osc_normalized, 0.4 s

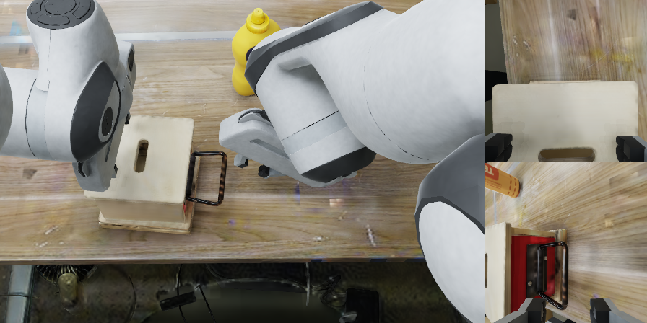R 404 -21 123, 5 63 -78, -7 -77 -63, 34. L 425 183 165, -1 -1 -100, 99 -13 0, 78. Camera 9 6 892, 46 -1 -89, -2 -100 0

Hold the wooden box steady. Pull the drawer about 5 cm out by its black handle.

[0.004, 0.026, -0.022, 0.020, -0.006, -0.007, 0.08, 0.003, 0.000, -0.024, -0.001, 0.004, 0.043, -1.00]
